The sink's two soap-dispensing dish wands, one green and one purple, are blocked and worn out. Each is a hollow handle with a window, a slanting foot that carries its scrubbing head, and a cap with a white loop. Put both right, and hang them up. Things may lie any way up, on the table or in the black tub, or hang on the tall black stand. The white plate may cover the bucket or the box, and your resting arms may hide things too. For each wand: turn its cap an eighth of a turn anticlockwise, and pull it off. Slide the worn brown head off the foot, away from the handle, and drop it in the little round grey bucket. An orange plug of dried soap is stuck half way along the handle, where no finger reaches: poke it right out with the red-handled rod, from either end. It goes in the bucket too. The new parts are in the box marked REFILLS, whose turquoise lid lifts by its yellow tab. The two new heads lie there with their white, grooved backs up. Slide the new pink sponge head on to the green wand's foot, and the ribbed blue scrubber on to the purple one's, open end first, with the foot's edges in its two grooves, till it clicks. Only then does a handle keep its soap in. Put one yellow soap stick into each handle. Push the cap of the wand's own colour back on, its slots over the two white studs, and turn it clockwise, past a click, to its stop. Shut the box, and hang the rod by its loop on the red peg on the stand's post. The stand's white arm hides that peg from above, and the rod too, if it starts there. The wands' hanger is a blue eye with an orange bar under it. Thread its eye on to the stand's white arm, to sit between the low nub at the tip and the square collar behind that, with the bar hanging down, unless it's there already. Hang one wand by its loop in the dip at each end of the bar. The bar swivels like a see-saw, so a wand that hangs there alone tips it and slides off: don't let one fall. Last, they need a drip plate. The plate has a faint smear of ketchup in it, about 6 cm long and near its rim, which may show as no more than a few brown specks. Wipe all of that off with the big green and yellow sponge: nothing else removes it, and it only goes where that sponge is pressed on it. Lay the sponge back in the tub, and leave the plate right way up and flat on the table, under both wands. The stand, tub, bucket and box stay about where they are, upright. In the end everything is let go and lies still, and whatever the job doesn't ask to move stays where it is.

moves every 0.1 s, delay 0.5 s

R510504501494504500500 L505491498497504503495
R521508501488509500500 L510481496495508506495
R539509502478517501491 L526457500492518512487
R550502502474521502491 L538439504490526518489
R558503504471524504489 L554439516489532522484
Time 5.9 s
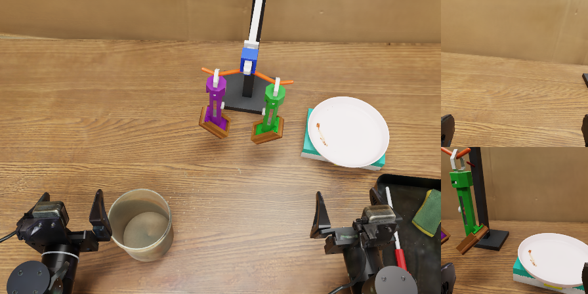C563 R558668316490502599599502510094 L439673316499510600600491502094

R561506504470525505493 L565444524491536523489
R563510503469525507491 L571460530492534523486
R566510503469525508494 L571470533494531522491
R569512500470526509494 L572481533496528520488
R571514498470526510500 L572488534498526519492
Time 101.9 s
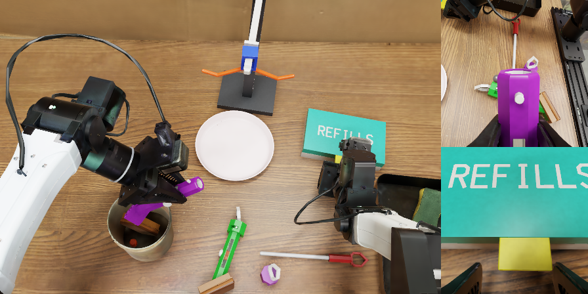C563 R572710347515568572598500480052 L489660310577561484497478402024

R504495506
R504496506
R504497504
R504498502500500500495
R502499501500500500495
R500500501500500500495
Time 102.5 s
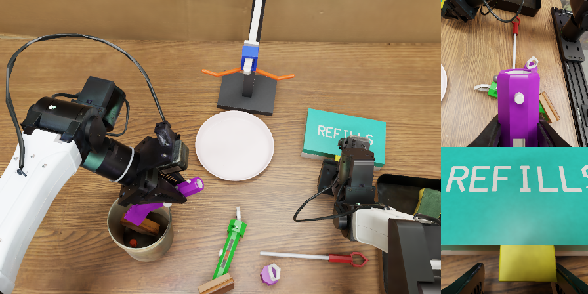C563 R572711348515568572598501480050 L489660310577561484497478402024

R499501500500499501495
R499501499500499501495
R499500500500500501495
R499500500500500500495
R498500500500500500495
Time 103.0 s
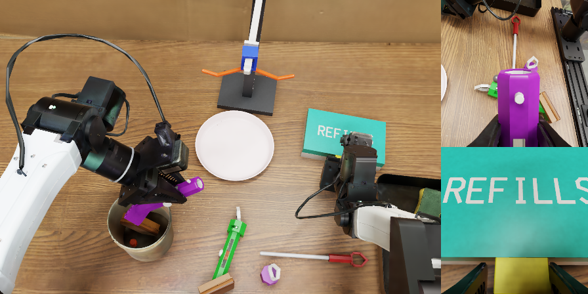C563 R573710350516566573598500479045 L489660310577561484497478402024

R498500500500499500495
R498500500500499500495
R499500500500500500495
R498500500500500500509
R499500499
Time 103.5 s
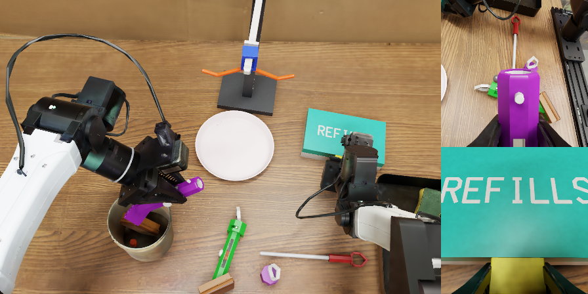C563 R574710350516567573598499479036 L489660310577561484497478402024

R500500500
hold
R501492501498500501500
R501483503496500501500
R501472507495500501500
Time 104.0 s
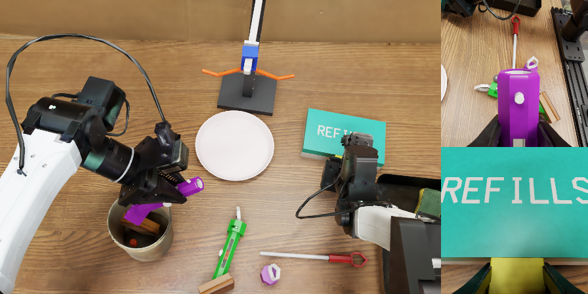C563 R574710350516567573598499479036 L489660310577561484497478402024

R500463511497499502500
R501457516499500502500
R502453521500500502500
R503451526502500501500
R504450529502500501500
R505456530501500501500
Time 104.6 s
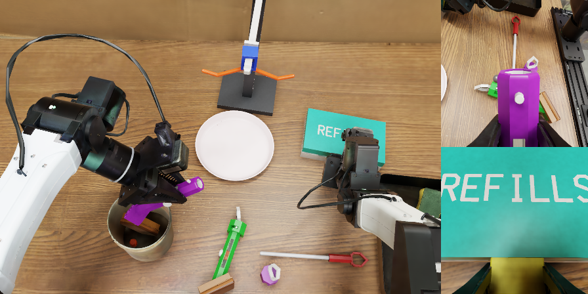C563 R574708349515574566598498479036 L489660310577561484497478402024

R506465529498500502500
R506474529496500502500
R506477531496500502500
R507479533497500501500
R507482533496500501500
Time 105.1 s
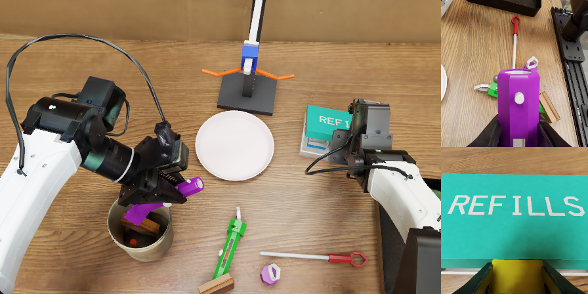C563 R574695356514579559598499479036 L489660310577561484497478402024

R507486533496499501500
R507488534496499501500
R507492533496500502500
R507495532496500502500
R506498528496500501500
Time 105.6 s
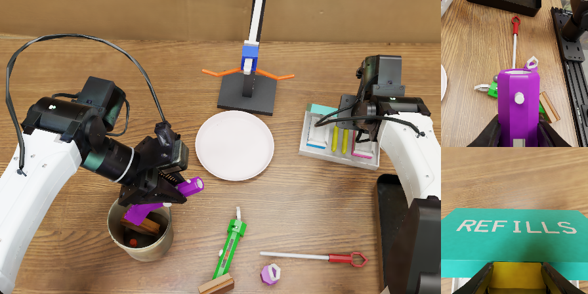C563 R576686367512585552598499479036 L489660310577561484497478402024

R506500524497500501500
R505501521497500501500
R505502519
R504502514
R503501507
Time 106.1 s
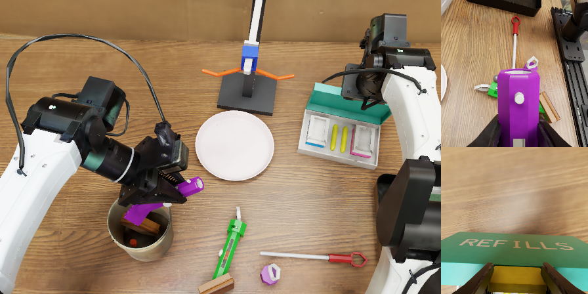C563 R579682380510589544598499479036 L489660310577561484497478402024

R503501502
R503501501
R503501500499500500521
R503501500499500500521
R503502499498500500511
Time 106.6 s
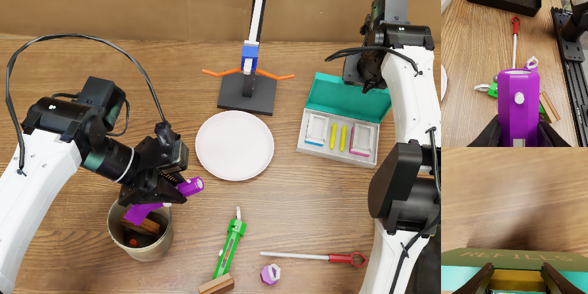C563 R580683387509591541598500479037 L489660310577561484497478402024

R502504498
R502504499
R501502499
hold
hold
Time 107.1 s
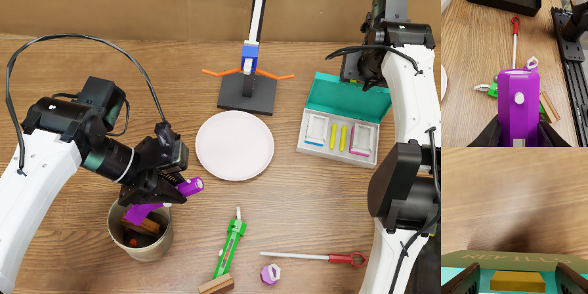C563 R580682388509590542598500480057 L489660310577561484497478402024

R500493497
R499488494
R499480492
R498472490
R498467492504500500500
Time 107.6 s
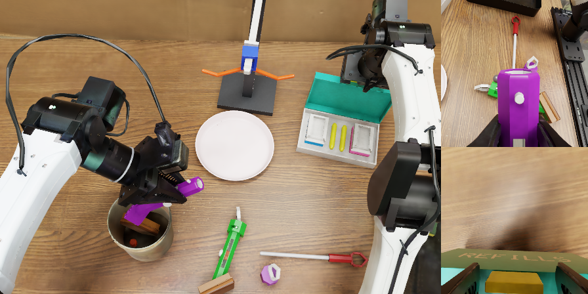C563 R581683388509591540598500479057 L489660310577561484497478402024

R498465493505500499500
R498467494505500499500
R498468497506500499500
R498470498507500499500
R498473498506500499500
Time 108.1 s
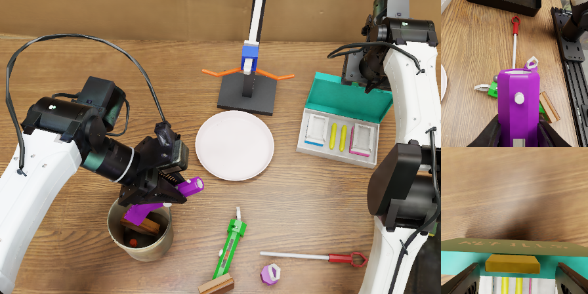C563 R580682385508593536598499479057 L489660310577561484497478402024

R498474498506500499500
R498476498505500499500
R498479498505500500500
R498487499
R498497499
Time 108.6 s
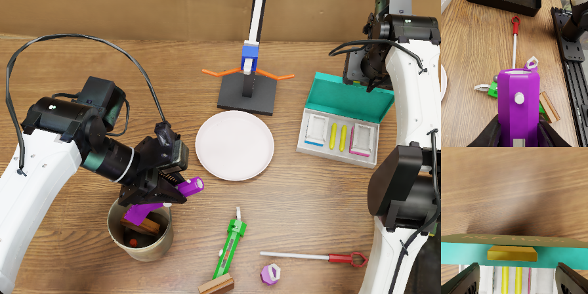C563 R580679383508593536598499479057 L489660310577561484497478402024

R499505500
R500507500
R500507500
R499507500
R500506500
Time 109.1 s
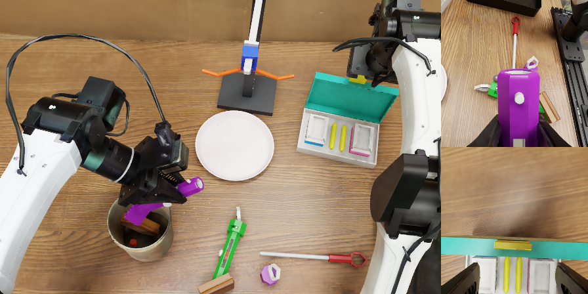C563 R580672383509591541598500479057 L489660310577561484497478402024

R500504500
R500503500
R499503500
R500502500
hold
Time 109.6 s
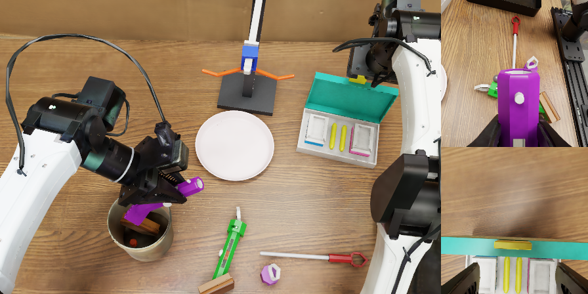C563 R580672383509591541598500479057 L489660310577561484497478402024

hold
hold
R499492500
R499483500
R489488493499501500500
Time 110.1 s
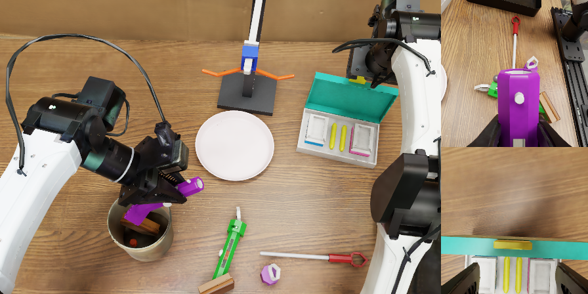C563 R580673383509591541598500479057 L489660310577561484497478402024

R478502487497501501500
R479510484495501502500
R475508481496501502500
R476505479497503502500
R474508474496504502500
R478506480497503501500
R480509479497503500500
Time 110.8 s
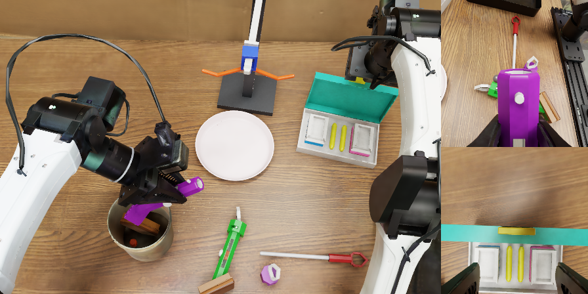C563 R577673379507593536598500479057 L489660310577561484497478402024

R481512477497504500500
R480513474496504500500
R483508479497503499500
R489509488499503499500
R495510494501503498500
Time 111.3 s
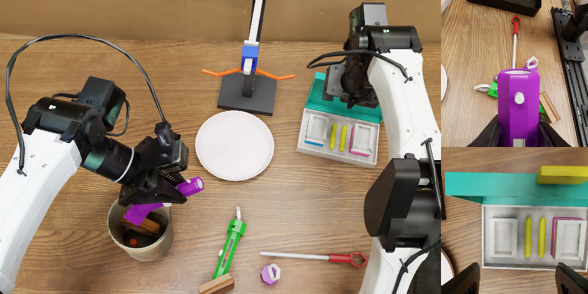C563 R567681371505596527597502478057 L489660310577561484497478402024

R498511496500502498500
R498509496
R497506498
R498506498
R499505499
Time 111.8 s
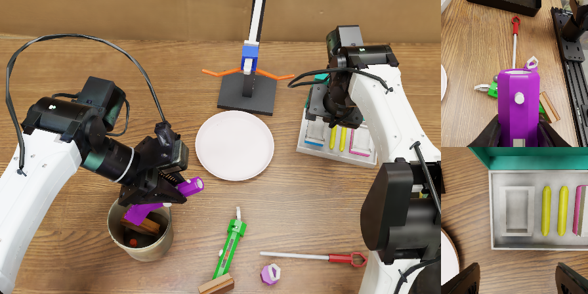C563 R560689363503598520597502475057 L489660310577561484497478402024

R500504501
R501504501
R501505501
R501505500
R501504500
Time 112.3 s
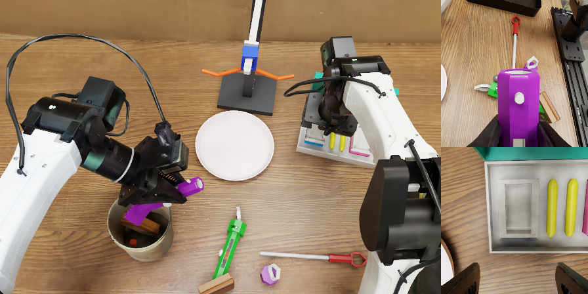C563 R559694362503598519597502474057 L489660310577561484497478402024

R501503499
R501503499
R501503499
R501502500
hold
